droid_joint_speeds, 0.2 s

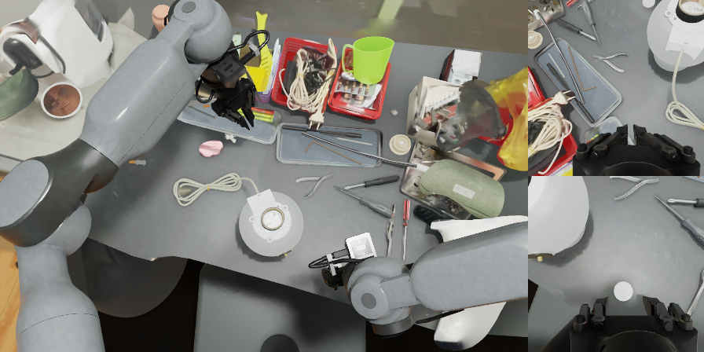R joints 39 63 -114 128 146 5 47, 265 -102 49, 13 5 -99, 35 -94 0, 52. L joints -8 -64 44 -58 3 -18 88, 548 108 128, -21 -28 -94, -70 71 -6, 10. Camera 230 60 1003, 23 1 -97, 5 -100 0

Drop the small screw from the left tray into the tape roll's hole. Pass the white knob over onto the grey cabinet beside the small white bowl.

[-0.01, -0.05, 0.05, 0.01, -0.02, -0.04, 0.04, 0.44, -0.03, -0.73, 0.31, 1.21, 0.45, -1.09, -0.21, 0.84]
